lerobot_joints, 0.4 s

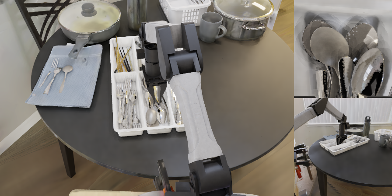R joints 17 152 123 -65 1 4, 418 125 28, -6 -4 -100, 22 -98 2, 16. Camera -354 125 819, 70 3 -71, 5 -100 0
{"j1.pos": 16.7, "j2.pos": 152.0, "j3.pos": 123.4, "j4.pos": -65.4, "j5.pos": 1.3, "j6.pos": 4.1, "grip.pos": 21}

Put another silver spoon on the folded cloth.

{"j1.pos": 16.5, "j2.pos": 153.7, "j3.pos": 125.0, "j4.pos": -64.9, "j5.pos": 1.3, "j6.pos": 4.4, "grip.pos": 21}
